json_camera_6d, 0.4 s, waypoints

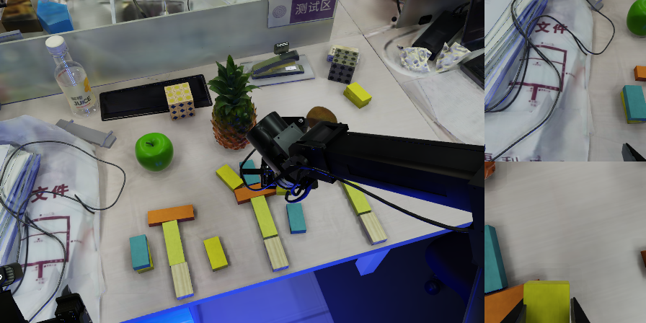R 81 27 796, -1 9 100, 100 0 1, 29. L -286 190 547, -22 -31 92, 96 -22 16, 87. Camera 720, 0 -58 -82
{"right": {"position": [0.081, 0.027, 0.796], "rotation": [-0.001, -0.996, 0.094, 1.000, -0.001, 0.006], "gripper": 0.029}, "left": {"position": [-0.286, 0.190, 0.547], "rotation": [-0.153, -0.925, -0.348, 0.963, -0.219, 0.159], "gripper": 0.087}}

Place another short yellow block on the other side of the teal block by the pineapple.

{"right": {"position": [0.062, -0.018, 0.843], "rotation": [0.134, -0.987, 0.092, 0.988, 0.126, -0.092], "gripper": 0.015}, "left": {"position": [-0.286, 0.190, 0.547], "rotation": [-0.152, -0.925, -0.348, 0.963, -0.218, 0.160], "gripper": 0.088}}
